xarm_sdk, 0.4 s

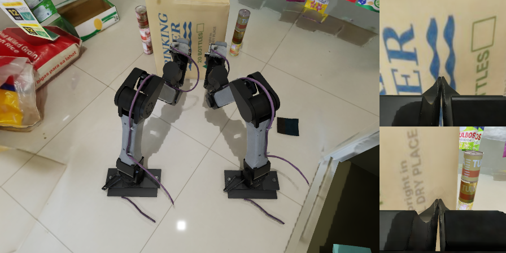R 501 -96 219, 93 -16 32, -18 -98 2, 0. L 511 37 233, 91 -18 39, -19 -98 -1, 0. Camera -199 28 856, 45 -1 -89, 1 -100 2
right.set_servo_cartesian([501.4, -95.6, 219.1, 3.1, -71.2, 166.9])
right.set_gripper_position(0)
left.set_servo_cartesian([510.8, 37.0, 233.5, -1.5, -67.3, 170.5])
left.set_gripper_position(0)

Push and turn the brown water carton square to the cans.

right.set_servo_cartesian([520.3, -114.4, 251.0, 0.7, -66.0, 171.2])
left.set_servo_cartesian([521.6, 25.9, 267.0, -0.5, -62.5, 169.9])
